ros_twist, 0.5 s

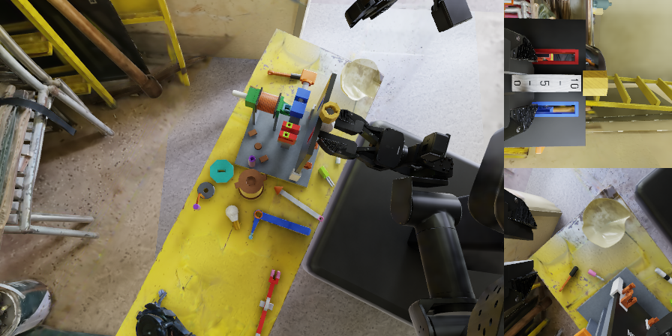R 308 -244 239, 25 6 -97, 56 80 20, 25. L 275 -4 199, 98 13 16, 13 -99 0, 20. Camera 314 268 913, 9 -18 -98, -90 -44 0

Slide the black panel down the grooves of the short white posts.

right_twist: {linear: {x: 0.000, y: 0.000, z: 0.000}, angular: {x: 0.00, y: 0.00, z: 0.00}}
right_gripper: {position: 0.026}
left_twist: {linear: {x: 0.000, y: 0.000, z: -0.024}, angular: {x: 0.00, y: 0.00, z: 0.00}}
left_gripper: {position: 0.001}
